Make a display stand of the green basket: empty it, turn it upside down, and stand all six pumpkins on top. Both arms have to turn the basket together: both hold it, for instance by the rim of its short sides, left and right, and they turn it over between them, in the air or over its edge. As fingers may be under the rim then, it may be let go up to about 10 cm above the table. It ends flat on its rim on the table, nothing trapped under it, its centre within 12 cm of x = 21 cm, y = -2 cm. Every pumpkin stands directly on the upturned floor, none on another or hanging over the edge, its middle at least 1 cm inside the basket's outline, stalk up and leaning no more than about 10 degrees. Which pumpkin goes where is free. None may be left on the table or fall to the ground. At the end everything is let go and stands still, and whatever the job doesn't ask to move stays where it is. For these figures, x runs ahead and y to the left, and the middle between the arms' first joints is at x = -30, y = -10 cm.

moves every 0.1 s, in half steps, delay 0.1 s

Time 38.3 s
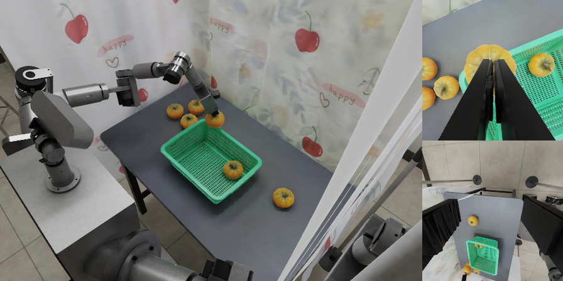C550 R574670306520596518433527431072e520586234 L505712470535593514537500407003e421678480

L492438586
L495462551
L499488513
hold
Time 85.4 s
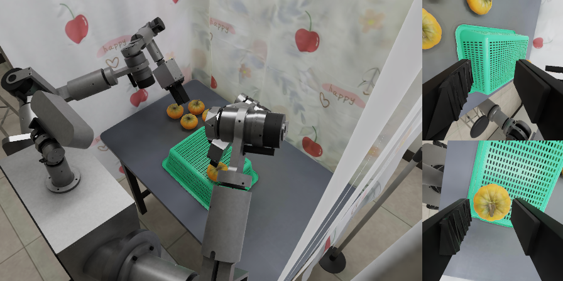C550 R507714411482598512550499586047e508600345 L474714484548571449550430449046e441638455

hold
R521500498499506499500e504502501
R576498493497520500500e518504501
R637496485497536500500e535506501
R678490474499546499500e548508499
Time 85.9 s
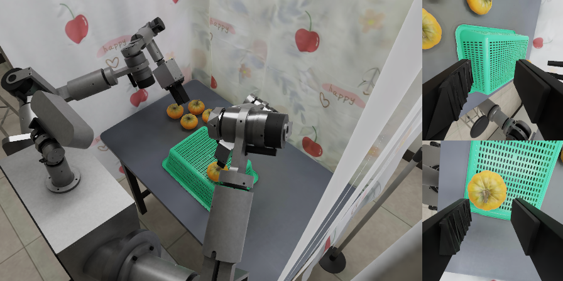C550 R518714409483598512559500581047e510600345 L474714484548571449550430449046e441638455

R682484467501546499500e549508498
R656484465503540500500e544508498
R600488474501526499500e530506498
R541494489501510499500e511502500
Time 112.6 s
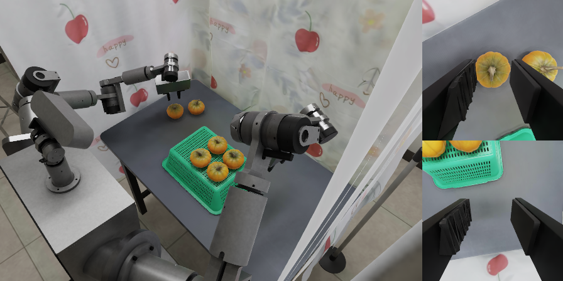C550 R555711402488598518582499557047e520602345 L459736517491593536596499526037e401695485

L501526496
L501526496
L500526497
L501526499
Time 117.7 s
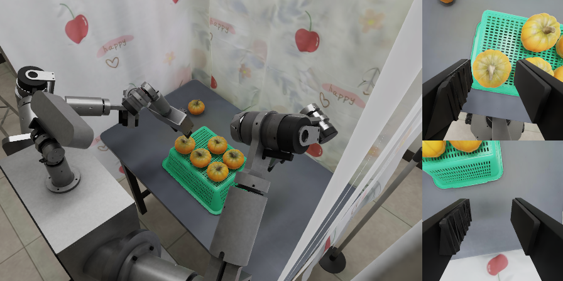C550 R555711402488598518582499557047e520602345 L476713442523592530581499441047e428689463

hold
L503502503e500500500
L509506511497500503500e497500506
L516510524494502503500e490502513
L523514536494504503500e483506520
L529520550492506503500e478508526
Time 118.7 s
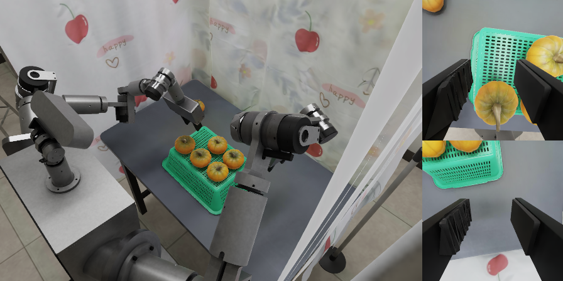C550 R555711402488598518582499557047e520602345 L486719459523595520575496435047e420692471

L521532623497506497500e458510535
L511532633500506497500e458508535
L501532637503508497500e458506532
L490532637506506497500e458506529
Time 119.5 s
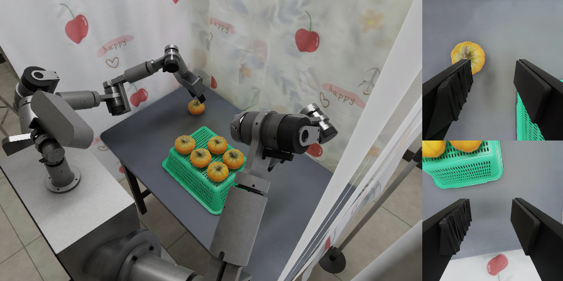C550 R555711402488598518582499557047e520602345 L487731512529593521566497425047e404695483

L477514564e480500512
L485508536503500500500e489500506
L495502514e493502502
L497502503
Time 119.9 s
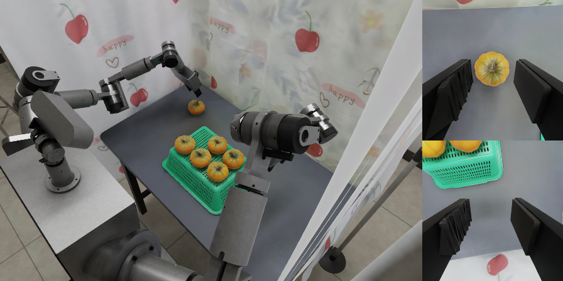C550 R555711402488598518582499557047e520602345 L483734524528593524566499425047e401695486

hold
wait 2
L501510501500500500491
L504520501500502500491
L504526501500500500495
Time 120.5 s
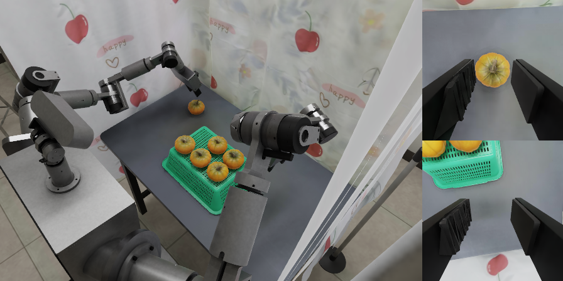C550 R555711402488598518582499557047e520602345 L483735524529593524565499424039e400696485

L503526503
L503526503
L503526503
L503526500
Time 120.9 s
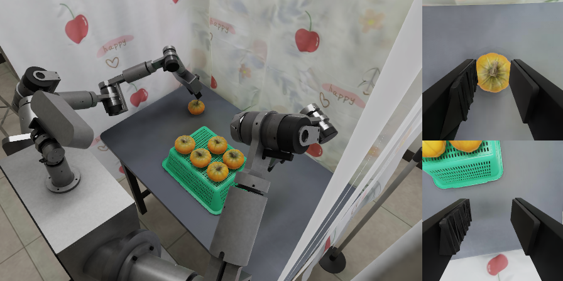C550 R555711402488598518582499557047e520602345 L484740525529592524566499425036e400697484

L500526500
L500526500
L500526500
L500526500
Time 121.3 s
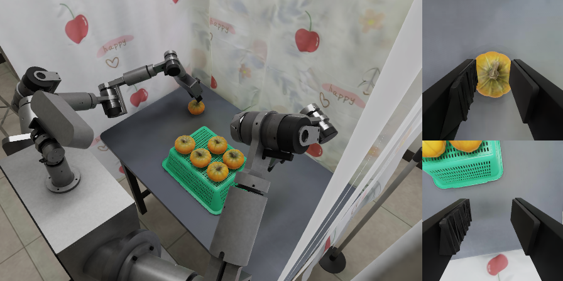C550 R555711402488598518582499557047e520602345 L485745525529592524566499425036e399699483

L500526500
L500516500500500500465
L499504499500502500465
L500500500500502500490
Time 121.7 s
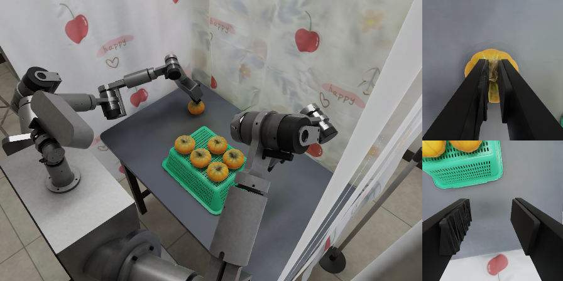C550 R555711402488598518582499557047e520602345 L485749525529592525566499425006e399700483

hold
hold
hold
L500454500
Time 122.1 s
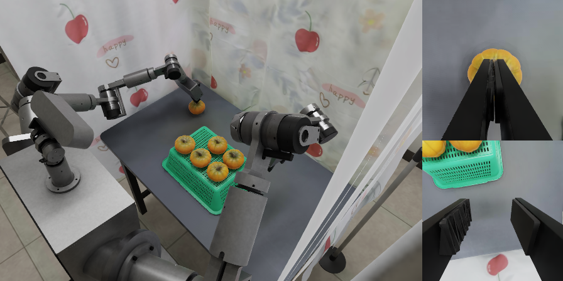C550 R555711402488598518582499557047e520602345 L485749526529592525565500424002e399700483

L499410499
L505392489
L507396476
L512412445
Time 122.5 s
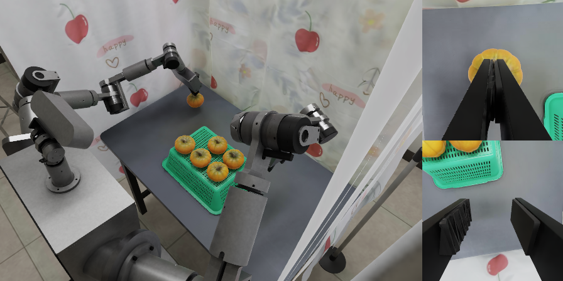C550 R555711402488598518582499557047e520602345 L484733523528593524565500424001e402695485

L513428423
L515436415
L517436413
L512462447
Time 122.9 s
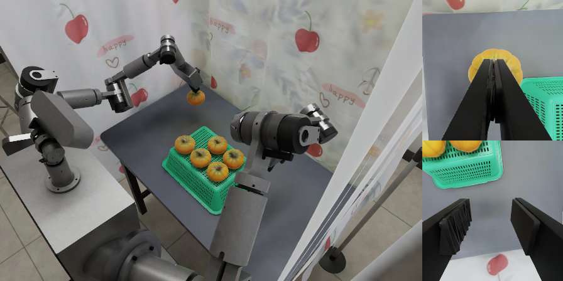C550 R555711402488598518582499557047e520602345 L486718508528593524566500425001e408692483

L505488486
hold
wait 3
L517512447501516501500e511512483
L542534327500552503500e529540444
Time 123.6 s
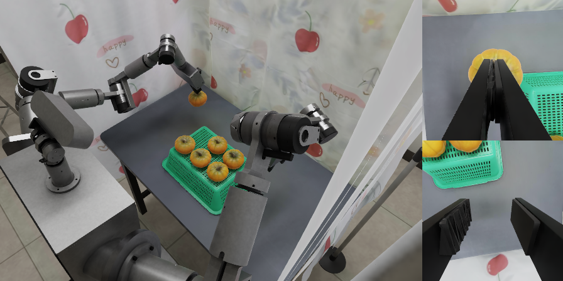C550 R555711402488598518582499557047e520602345 L488715501530592524563500423001e412692480

L545544235499578501500e538558412
L523532275499564499500e527550423
L507514398499528499500e511522463
L500504483
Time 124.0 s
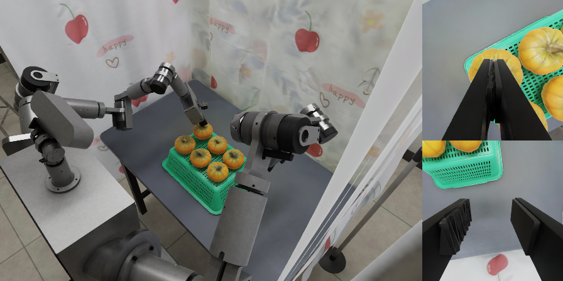C550 R555711402488598518582499557047e520602345 L494721460537593509526500403001e417700468

hold
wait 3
L500510500
L501520499
L500514500500500500530
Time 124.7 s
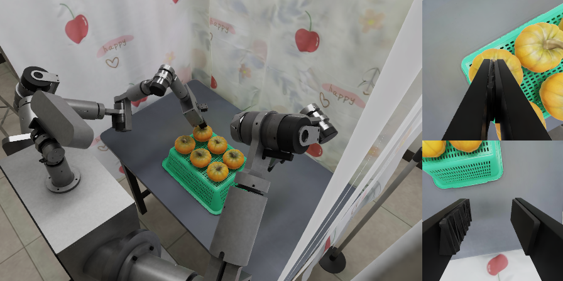C550 R555711402488598518582499557047e520602345 L494723459537593509525499403001e416701467

L500504500500500500530
L497502500501500501513
hold
hold
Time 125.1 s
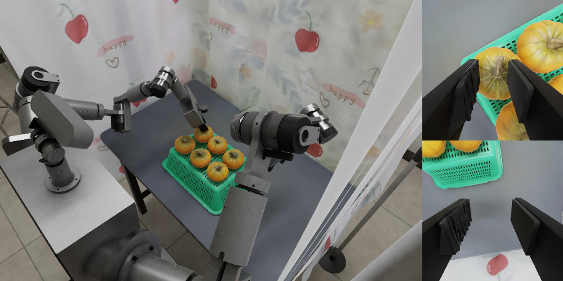C550 R555711402488598518582499557047e520602345 L494724459537593509525500403031e416702467

hold
L494460506500500500516
L489420512500500500516
L478414529
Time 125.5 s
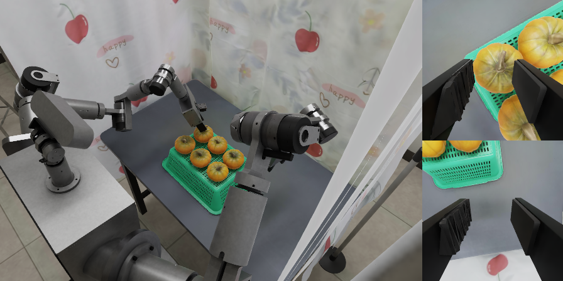C550 R555711402488598518582499557047e520602345 L492720460535593510525501403045e417700468

L461428546
L450438555
L447444558
L446442559
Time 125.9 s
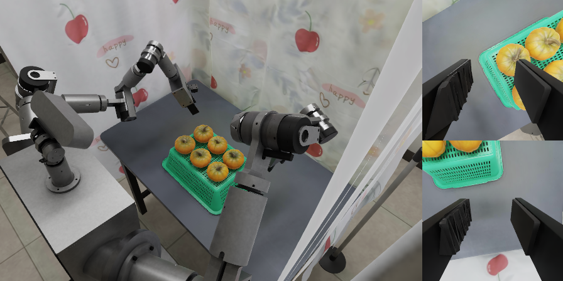C550 R555711402488598518582499557047e520602345 L484705469535593510525501403047e418693475

L446442559
L447442558
L447442558
L471466533
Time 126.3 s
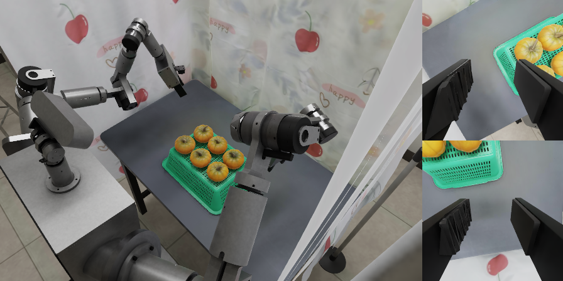C550 R555711402488598518582499557047e520602345 L472693482535593510525501403047e414687482

L493488510
hold
hold
hold
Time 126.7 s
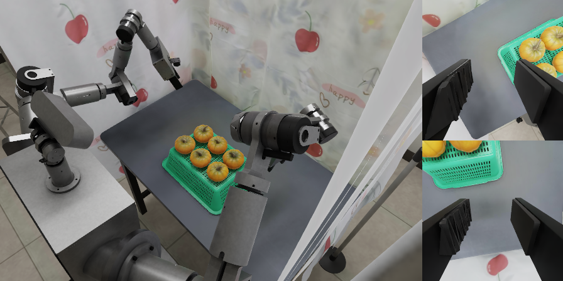C550 R555711402488598518582499557047e520602345 L469690485536593510526500403047e413684484

hold
hold
hold
hold
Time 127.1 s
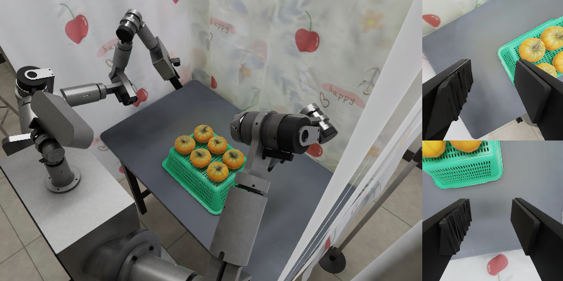C550 R555711402488598518582499557047e520602345 L469690485536593510526500403047e413684484

hold
hold
hold
hold
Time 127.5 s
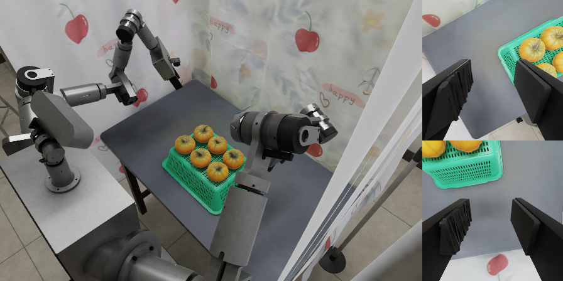C550 R555711402488598518582499557047e520602345 L469690485536593510526500403047e413684484

hold
hold
hold
hold
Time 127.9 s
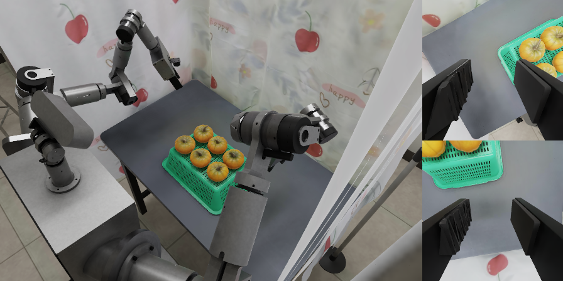C550 R555711402488598518582499557047e520602345 L469690485536593510526500403047e413684484

done
